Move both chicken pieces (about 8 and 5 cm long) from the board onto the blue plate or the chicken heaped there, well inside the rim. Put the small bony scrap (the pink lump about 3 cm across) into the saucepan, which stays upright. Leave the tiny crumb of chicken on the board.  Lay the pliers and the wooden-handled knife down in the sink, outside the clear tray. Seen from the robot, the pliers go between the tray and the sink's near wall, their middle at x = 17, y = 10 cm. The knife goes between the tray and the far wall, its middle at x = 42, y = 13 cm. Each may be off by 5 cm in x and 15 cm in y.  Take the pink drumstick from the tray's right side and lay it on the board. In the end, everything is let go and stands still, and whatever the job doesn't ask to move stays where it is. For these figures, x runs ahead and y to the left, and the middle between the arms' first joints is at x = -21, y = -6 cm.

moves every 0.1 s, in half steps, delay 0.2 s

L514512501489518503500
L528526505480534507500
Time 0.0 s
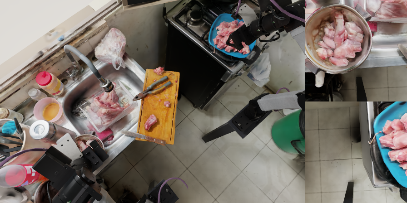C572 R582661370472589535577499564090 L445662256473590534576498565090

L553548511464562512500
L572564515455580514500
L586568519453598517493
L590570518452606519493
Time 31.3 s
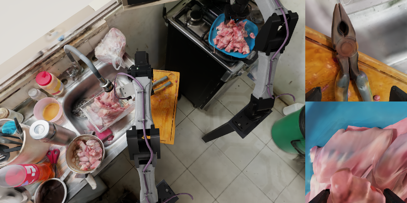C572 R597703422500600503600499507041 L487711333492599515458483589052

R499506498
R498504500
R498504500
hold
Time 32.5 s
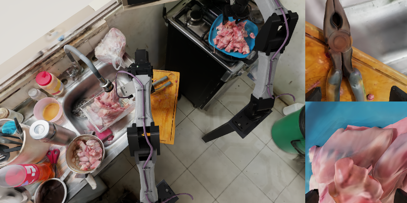C572 R597703421501600503600499507060 L488714336495599514453485587052

R498504500 L501554494497494497500
R500506498 L500530502
R500508498 L499516504
R500508498 L500516500
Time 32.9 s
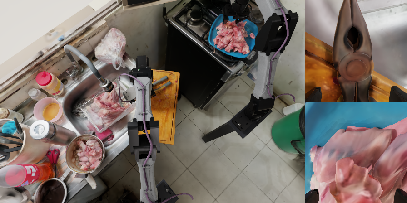C572 R597702422500600504600499508060 L489725335496599510450489586052

R500506498 L501516496
L499516494
L499514494
L501510496
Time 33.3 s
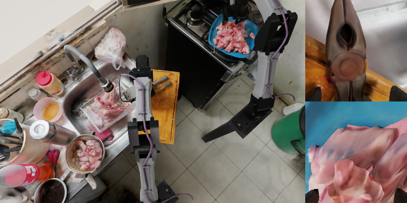C572 R597704421501600502600499508060 L489725335496599511450488586052

L500506500
L498504500
hold
hold
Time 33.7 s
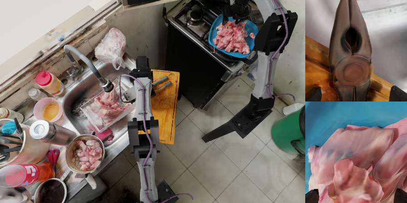C572 R597704421500600502600500508060 L489726335497599511449489585052

hold
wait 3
R499472504514500501500 L500500498498502500460
R499446506526500504500 L500500498498502500460
R500410502535500507500 L500498500500502500466
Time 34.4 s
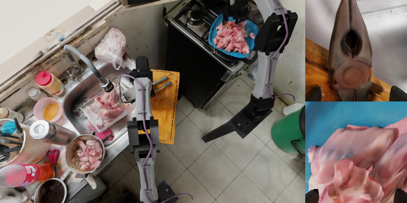C572 R597705421500600502600499508060 L489727335497599510449489585034

R499372506548500507500 L501498502500500500473
R499376506546500507500 L497478495497502503473
R500400500535500507500 L493456486495502505473
R499444504522500503500 L475426467494502517490
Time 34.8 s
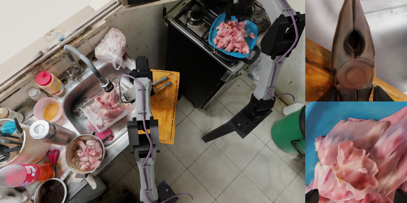C572 R598692419498599516600501508060 L489727335497599510449490585027

R499476506512500501500 L458396453493504529490
R498488508508500500500 L427374427494506544490
R498486508508500500500 L400352402491506555490
R498484508508500500500 L375346385493498564490
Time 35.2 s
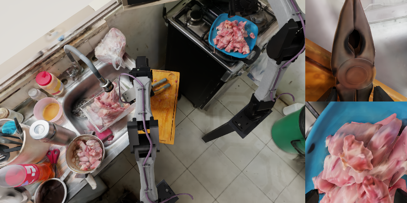C572 R598687418497598522600502508060 L487724331492600504450492586027

R498484508508500500500 L358348388496492569490
R499484506508500502500 L359372404501482574490
R499484504506500501500 L363396420504478577490
R498486501 L390432436499486572490
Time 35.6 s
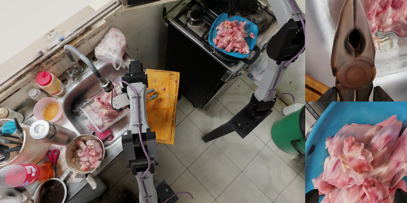C572 R598687419496597523600502508060 L470710314466594495451487586027

R498492500 L409456449494492567490
R500494500 L438486460485502546490
R500496500 L457510465473508526490
L476534470473502508490
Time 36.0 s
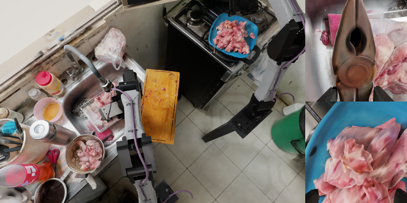C572 R598685419496597525600502508060 L455709302441579484450480585027

L487558476474496496490
L495570486485494492490
L500570500497492489490
L503566515512496486490
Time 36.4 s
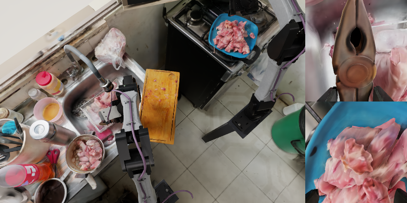C572 R598685419496597525600502508060 L453719299442577473450492586027

L505572520518500484490
L514574518525496473490
L520574519527492465490
L524568526532486460490
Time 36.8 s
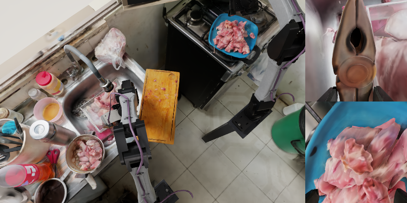C572 R598685419496597525600502508060 L454735299453584474445496584027

L525562531535484459490
L528554529532486462490
L526548529529486464490
L522536522523490475490
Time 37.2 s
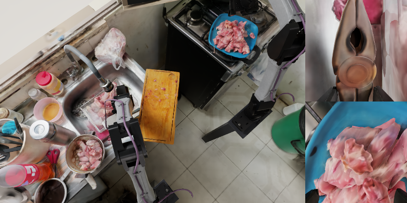C572 R598685419496597525600502508060 L457748300474595482437497578027

L515526514514492483490
L510510509510496492490
L506498510507498498490
L502490509506498499490
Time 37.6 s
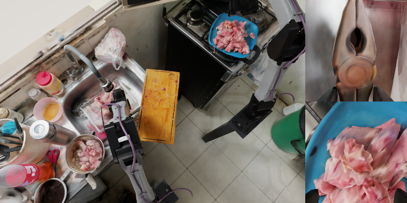C572 R598685419496597525600502508060 L460755301485598487434500575027

L500486508
L501488506
L501486506
L501486504
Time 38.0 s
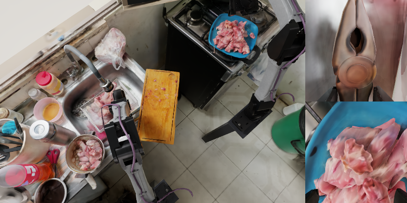C572 R598685419496597525600502508060 L460755301486598488434499575027

L501486504
L501486504
L499486506
L498486508
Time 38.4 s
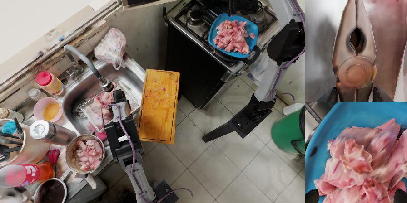C572 R598685419496597525600502508060 L460755301486598488433499574027

L498486508
L498486508
L498488508
L499492504
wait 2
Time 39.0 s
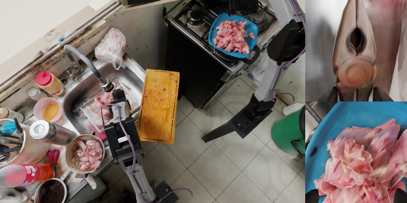C572 R598685419496597525600502508060 L460754302485598490433498574027

hold
L500502500498500500514
L500502500498500500512
L500502500498500500511
hold
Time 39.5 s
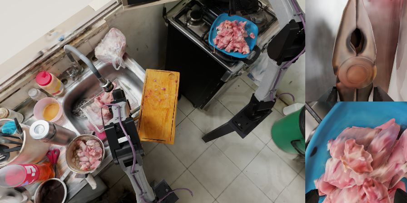C572 R598685419496597525600502508060 L460753302485598490433498574039

L501504496
L501506496
L496486483488502507500
L491464471480504516500
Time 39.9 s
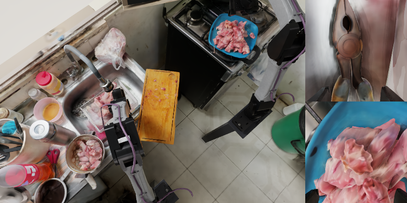C572 R598685419496597525600502508060 L460753302485598490433497574039

L482442465471508528500
L479422466466512537500
L479404476464518547500
L478394478463524551500
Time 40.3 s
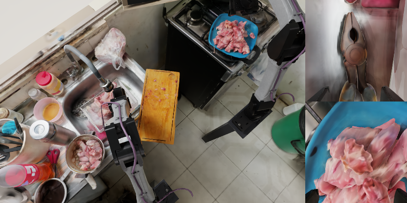C572 R598685419496597525600502508060 L459747300477596481435499576039

L480396489465532549500
L484400500469538544500
L492430525483548529500
L501456546494558517500
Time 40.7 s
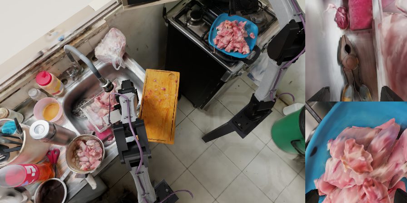C572 R598685419496597525600502508060 L458734301457587475445497583039

L518478560503572513500
L532494572510582517500
L529496575498602524500
L519490583486616534500
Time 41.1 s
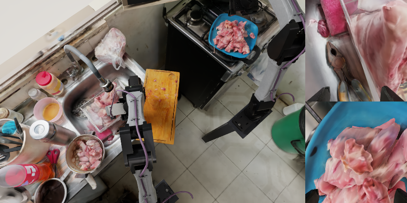C572 R598685419496597525600502508060 L461727307445583490475495597039

L504480585475622545500
L498470584466620556500
L493462587461616559500
L492460591460614556500
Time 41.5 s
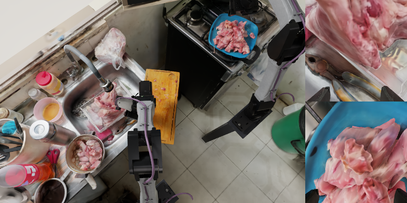C572 R598685419496597525600502508060 L466728315438577515532507594039

L472472592464604547500
L453486592469594536500
L433514591473584528500
L421546588475576525500
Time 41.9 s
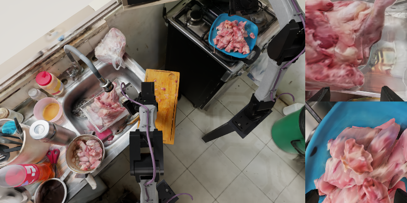C572 R598685419496597525600502508060 L465726326437570535571533562039

L431568582478566523500
L448582570480558522500
L466568554486544517500
L473548545495532513500
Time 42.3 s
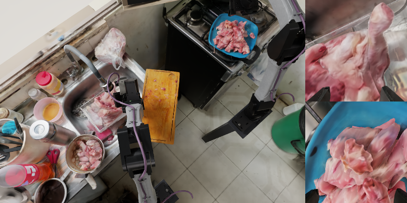C572 R598685419496597525600502508060 L451734334443571541582547533039

L482524539502522511500
L488514532506514508500
L490512524507508506500
L493514521507506504500
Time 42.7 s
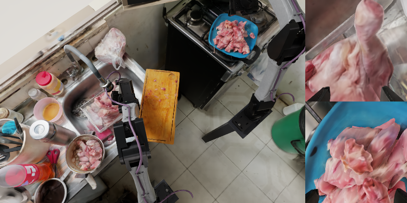C572 R598685419496597525600502508060 L449738337446571544584551520039

L494516517507504504500
L494516517507502504500
L493514513506502501500
L495504511506500501500
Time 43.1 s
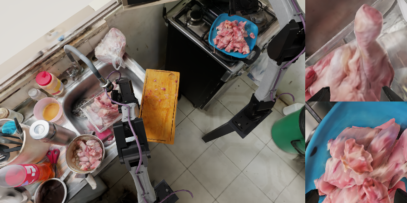C572 R598685419496597525600502508060 L449738339446571546584552518039

L495494511506500501500
L498490510506500501500
L499494504
L500500498
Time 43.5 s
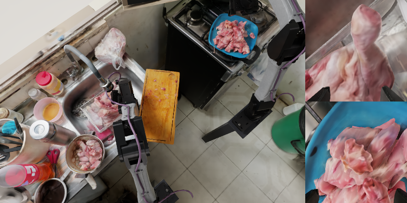C572 R598685419496597525600502508060 L448740340446569548583552519039

L501502496
L501504496
L501504496
L501504496
L501504496
L501504496
L501504496
L501504496
L499514514502506492500
L498524534503514486500
L487538546506516483500
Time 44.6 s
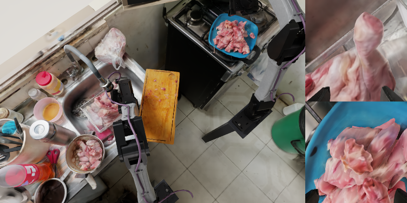C572 R598685419496597525600502508060 L448739341446569549583552519039

L480546549506518483500
L481542537505514487500
L485534529504510491500
L494514523505506495500
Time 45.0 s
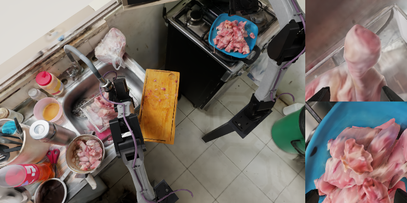C572 R598685419496597525600502508060 L445746346454572553588545516039

L501500521505506497500
L503492515504504499500
L501492513
L500494510
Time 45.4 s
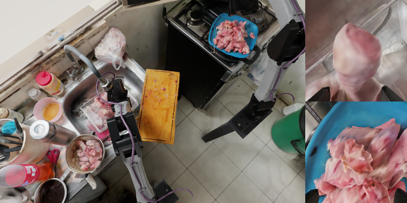C572 R598685419496597525600502508060 L444750348459573554590541513039

L500494510
L498494510
L499496506
hold
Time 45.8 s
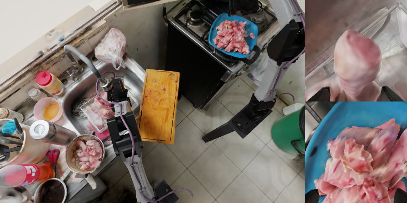C572 R598685419496597525600502508060 L444749349459573555590541513039

hold
hold
L500500502502500500461
L498500501502500500461
L494496501501496502476
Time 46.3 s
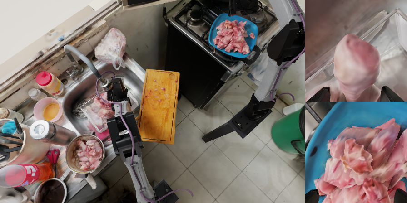C572 R598685419496597525600502508060 L444749349460573556591541512032

L494498499501496502478
L494498499501496502478
L494498499501498502478
L495486495504486499490
L498472493507474496490
L500462490514460491490
L503452488519450488490
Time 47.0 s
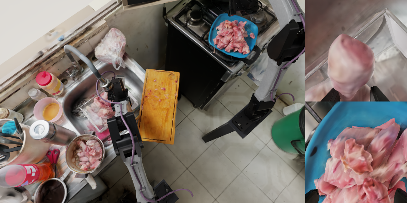C572 R598685419496597525600502508060 L445749349460573556591540513023

L505440487523444489490
L508428485525444492490
L506408483514460503490
L504390483501476513490
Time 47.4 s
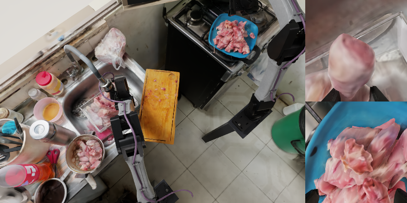C572 R598685419496597525600502508060 L446748348451571550586534537022

L503374488484508523490
L498368493470532530490
L509380504473542526490
L523394514479544518490
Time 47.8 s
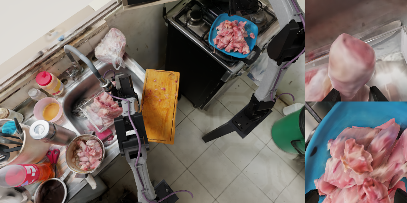C572 R598685419496597525600502508060 L447738347444569546583542537021

L558420522494536501490
L592438528505532487490
L608436520497542495490
L620430513486556509490
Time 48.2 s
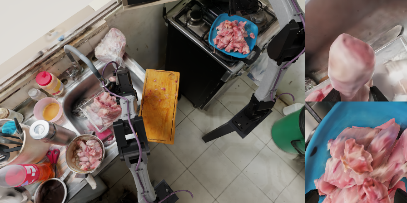C572 R598685419496597525600502508060 L449731348447569549585548522021

L621410492476568523490
L613396476474574533490
L610384463489550522490
L609380456504526509490
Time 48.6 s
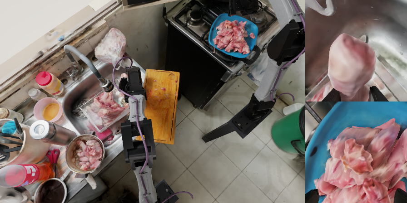C572 R598685419496597525600502508060 L464725350456570556584554499021

L617408448513504489490
L622438437514490475490
L625468427510486467490
L626482423505486464490
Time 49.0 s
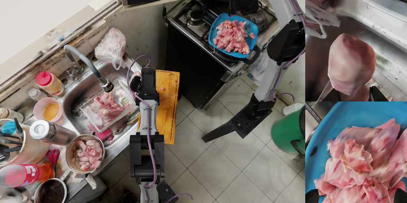C572 R598685419496597525600502508060 L484711345462567564581557488021

L612488430505490470490
L597488441506494475490
L563500453506496483490
L537510466505498489490
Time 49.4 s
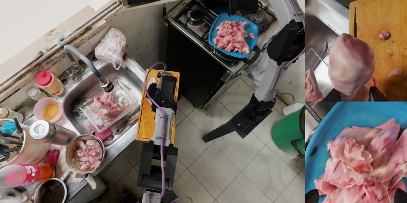C572 R598685419496597525600502508060 L503713336470571564588546491021

L518512476504498493490
L511510482503498495490
L507500487
L508500485
